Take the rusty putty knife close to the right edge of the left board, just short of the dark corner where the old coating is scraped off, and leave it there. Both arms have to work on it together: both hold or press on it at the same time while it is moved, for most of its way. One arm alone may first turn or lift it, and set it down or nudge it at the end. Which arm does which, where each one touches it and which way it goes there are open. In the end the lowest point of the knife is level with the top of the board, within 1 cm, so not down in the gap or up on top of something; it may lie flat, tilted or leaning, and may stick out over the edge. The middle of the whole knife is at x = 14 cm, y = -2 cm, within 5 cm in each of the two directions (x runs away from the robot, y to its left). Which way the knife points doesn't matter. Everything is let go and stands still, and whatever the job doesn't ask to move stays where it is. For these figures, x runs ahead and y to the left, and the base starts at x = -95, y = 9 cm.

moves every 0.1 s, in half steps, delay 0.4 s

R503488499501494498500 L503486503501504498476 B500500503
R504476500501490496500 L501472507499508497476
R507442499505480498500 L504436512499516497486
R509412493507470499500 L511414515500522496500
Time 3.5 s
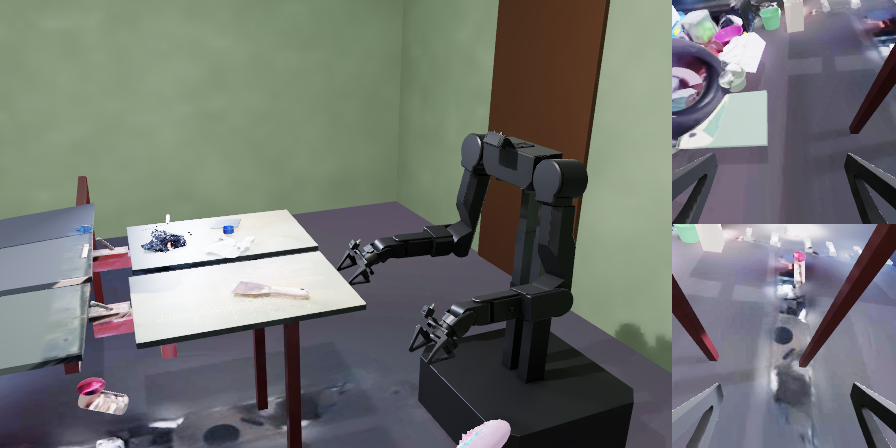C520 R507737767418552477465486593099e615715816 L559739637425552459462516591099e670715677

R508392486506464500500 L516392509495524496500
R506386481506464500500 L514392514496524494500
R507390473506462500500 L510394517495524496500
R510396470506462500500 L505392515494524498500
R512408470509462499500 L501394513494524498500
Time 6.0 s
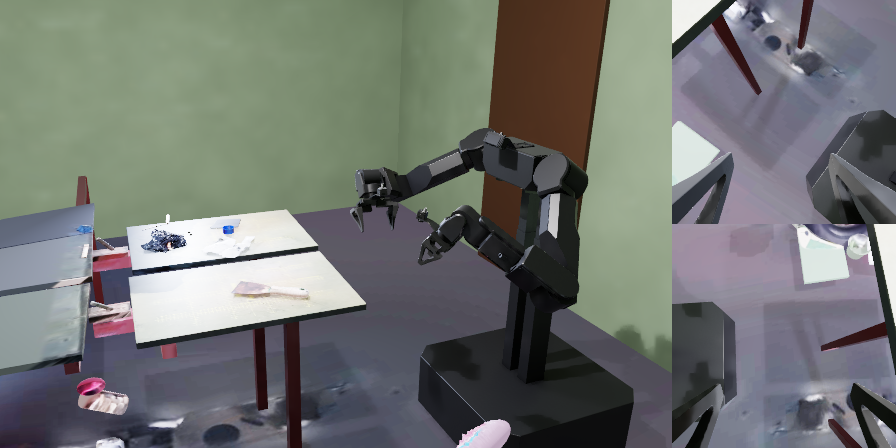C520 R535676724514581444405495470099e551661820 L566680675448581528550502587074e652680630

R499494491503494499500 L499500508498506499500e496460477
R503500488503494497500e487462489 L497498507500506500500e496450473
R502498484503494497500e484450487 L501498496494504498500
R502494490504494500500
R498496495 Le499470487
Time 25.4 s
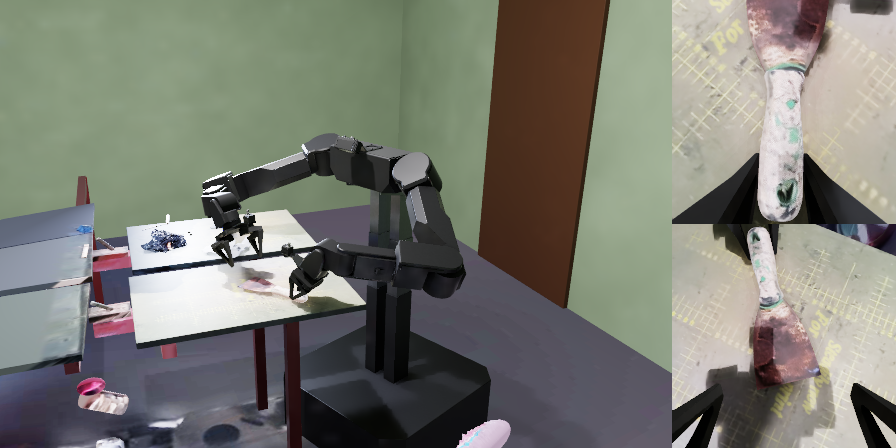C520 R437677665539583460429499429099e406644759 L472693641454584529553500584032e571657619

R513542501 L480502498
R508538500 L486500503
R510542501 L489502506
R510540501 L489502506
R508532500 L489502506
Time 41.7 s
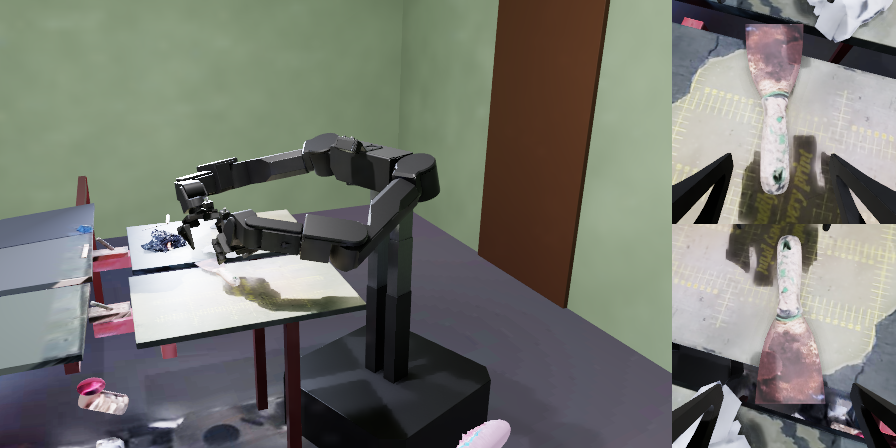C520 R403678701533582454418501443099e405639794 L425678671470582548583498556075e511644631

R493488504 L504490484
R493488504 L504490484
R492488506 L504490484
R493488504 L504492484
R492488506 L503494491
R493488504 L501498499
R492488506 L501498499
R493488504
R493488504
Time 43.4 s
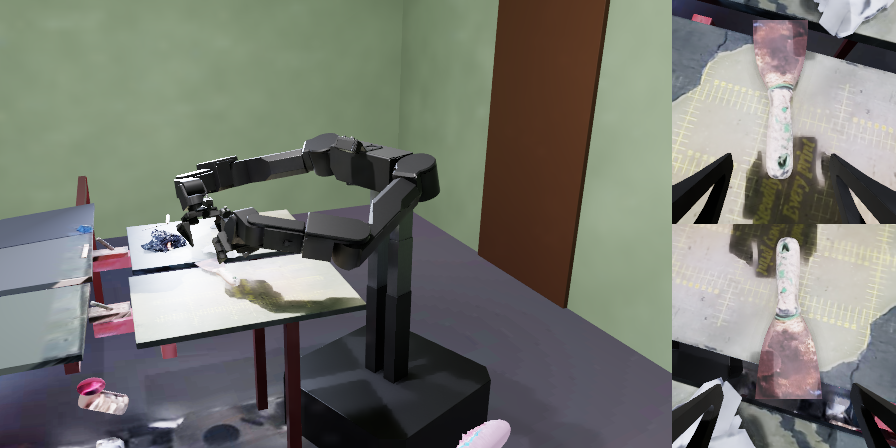C520 R403677701532583454418500443099e405638794 L425676668469583547582499557075e513643629

hold
hold
hold
hold
hold
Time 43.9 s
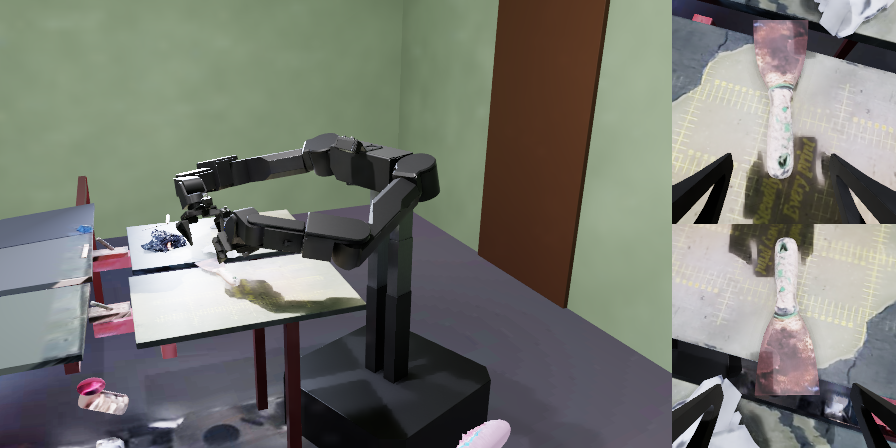C520 R402676701532583454418500443099e405637795 L425676668468583547582499557075e513643629

done
